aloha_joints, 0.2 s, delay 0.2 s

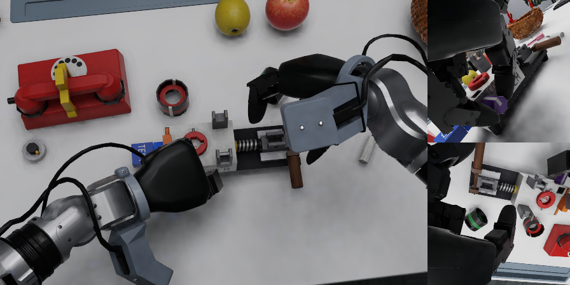R joints -45 -50 47 1 2 11 32, 284 -77 139, -44 27 -86, 71 69 -15, 77, tips -1 36 130, -3 125 125, -41 42 60. L joints -32 52 -60 -2 67 -14 18, 254 58 47, 37 0 -93, -6 100 -2, 18, tips 7 -71 118, 3 -103 124, -40 -49 61. Camera 54 30 776, 34 -3 -94, -8 -100 0
[-0.551, 0.903, -1.041, -0.034, 1.175, -0.241, 0.314, 0.18, 0.007, -0.071, 0.118, 0.003, -0.103, 0.124, -0.040, -0.049, 0.061, -0.793, -0.869, 0.812, 0.025, 0.028, 0.188, 0.553, 0.80, -0.001, 0.036, 0.130, -0.003, 0.125, 0.125, -0.041, 0.042, 0.060]

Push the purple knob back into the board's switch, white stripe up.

[-0.551, 0.905, -1.039, -0.029, 1.168, -0.239, 0.323, 0.40, 0.006, -0.067, 0.119, 0.002, -0.106, 0.125, -0.040, -0.049, 0.061, -0.793, -0.869, 0.812, 0.025, 0.028, 0.188, 0.553, 0.86, -0.001, 0.037, 0.130, -0.003, 0.125, 0.125, -0.041, 0.042, 0.060]
